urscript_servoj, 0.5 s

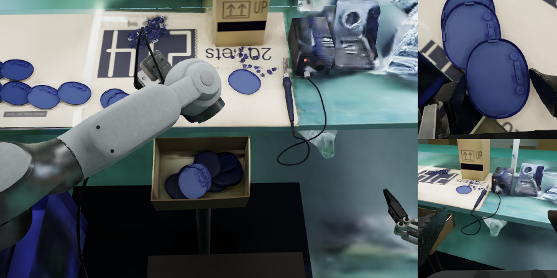R joints -99 63 74 134 41 -31 -26, 422 -327 199, 94 26 -23, 27 -96 0, 100. L joints -20 -79 67 -57 -143 -7 -79, 704 141 9, 39 38 -84, 69 -72 0, 64. Camera 110 10 845, 53 -1 -85, -2 -100 0
servoj([-1.7324, 1.0989, 1.2844, 2.3404, 0.7188, -0.5390, -0.4549]) # right
rq_move(0) # right
servoj([-0.3555, -1.3716, 1.1757, -0.9926, -2.5013, -0.1221, -1.3817]) # left
rq_move(91) # left

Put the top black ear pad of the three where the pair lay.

servoj([-0.3954, -1.3645, 1.2014, -1.0529, -2.5125, -0.0110, -1.3131]) # left
rq_move(140) # left
